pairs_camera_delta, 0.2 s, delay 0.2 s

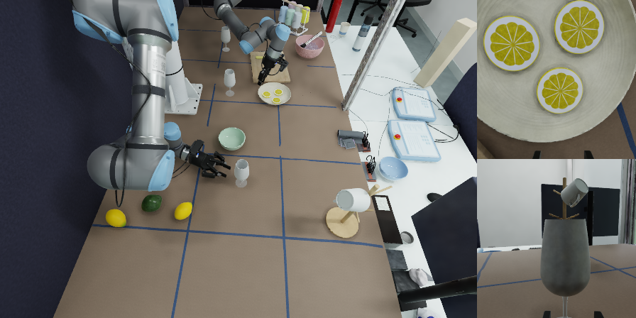R -55 56 1111, 91 41 -12, -41 75 -52, 44. L 135 -460 1456, -29 61 74, -46 59 -67, 44. Camera 1004, 1 -57 -82

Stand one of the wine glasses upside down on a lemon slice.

R: position x=+0 y=+0 z=+0 grip=+1 | L: position x=-71 y=-69 z=+1 rotation rx=-26.8 ry=-6.1 rz=+28.8
